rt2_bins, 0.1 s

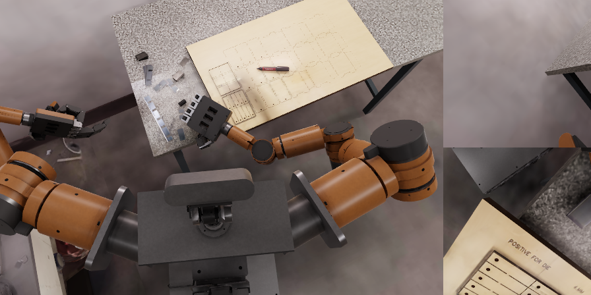R 346 38 16, 13 -4 -99, -95 -28 -11, 19, tips -97 -79 143, -91 -106 142, -59 -112 138, -37 -90 44, -19 -109 35. L 438 516 94, 94 2 -35, 1 -100 -1, 151, tips -94 46 167, -183 208 115, -159 231 111, -37 91 43, -19 109 34. Camera -159 -22 1264, 31 -1 -95, -9 -100 -1

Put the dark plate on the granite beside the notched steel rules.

0 128 128 128 128 128 128 225 128 128 128 128 128 128 128 128 128 128 128 128 128 128 128 128 128 128 128 128 128 0 128 128 128 128 128 128 128 128 128 128 128 128 128 128 128
